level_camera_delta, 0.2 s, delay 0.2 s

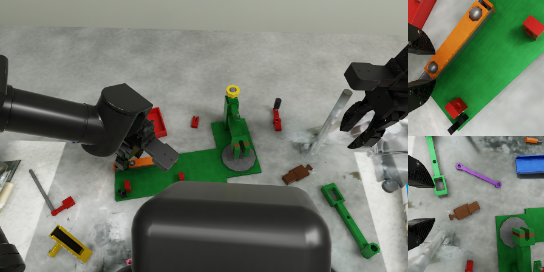R 347 622 448, -25 97 -3, -12 0 99, 44. L -209 786 487, -22 96 16, -57 0 -82, 37. Camera 833, 0 81 59, 100 0 0

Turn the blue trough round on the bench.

R500500500500500500501 L503486497500500500501
